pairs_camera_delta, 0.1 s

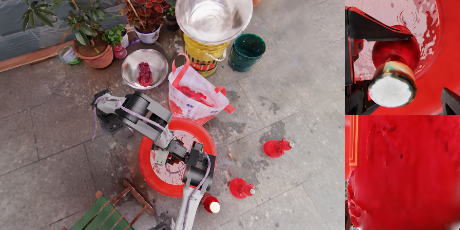R -31 195 983, -83 -25 49, -43 86 -28, 89. L -38 174 915, -2 30 96, -97 -23 5, 77. Camera 1167, 0 -32 -95

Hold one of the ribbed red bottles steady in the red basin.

R: position x=-2 y=+12 z=+15 rotation rx=-0.9 ry=-0.4 rz=+0.0 grip=-1 | L: position x=+6 y=+8 z=+8 rotation rx=-0.8 ry=+1.0 rz=-0.8 grip=+1
